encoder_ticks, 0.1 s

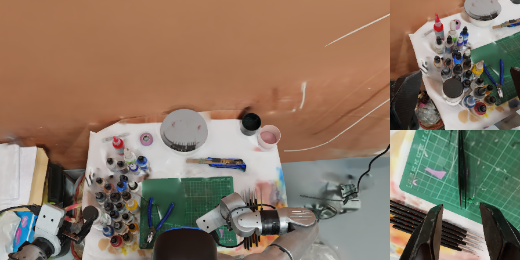R joints -51 -52 72 -46 -24 63 78, 172 -97 69, -2 7 -100, 89 46 2, 33. L joints 48 64 104 -35 -70 76 -55, 160 276 278, 73 -34 -59, -40 -92 3, 82. Camera 14 -6 1121, 39 -1 -92, -2 -100 0
1467,1460,2865,1520,1775,2762,2940,33,2599,2774,3229,1649,1248,2914,1420,82

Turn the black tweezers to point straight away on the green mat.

1427,1487,2903,1531,1756,2778,2957,32,2599,2774,3229,1649,1248,2914,1420,82
